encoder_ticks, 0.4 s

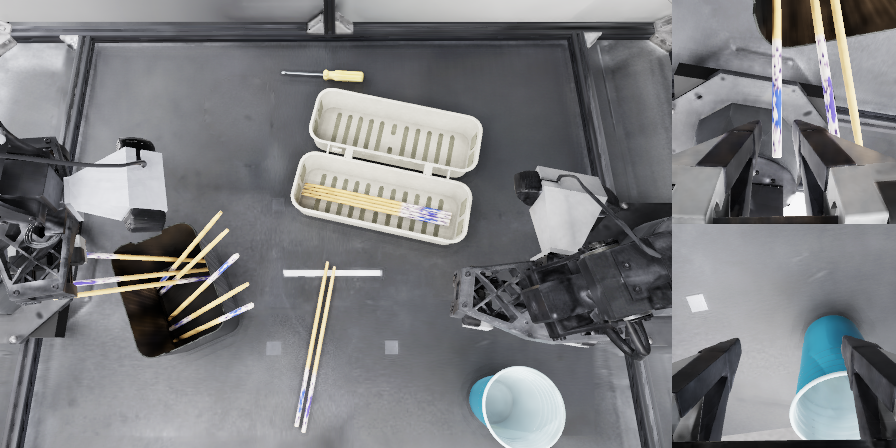R joints 15 -12 31 -1 70 116, -71 -196 163, 0 1 -100, -17 -99 -1, 55. L joints 1 -25 35 -2 92 -11, -2 284 200, -4 22 -98, -98 -21 0, 17. Camera -123 -4 691, 28 0 -96, 0 -100 0
2222,1908,2402,2035,2849,3365,55,2056,1768,2446,2027,3092,1924,17

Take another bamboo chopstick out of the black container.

2222,1908,2402,2035,2849,3365,56,2049,1753,2523,2026,3019,1924,17
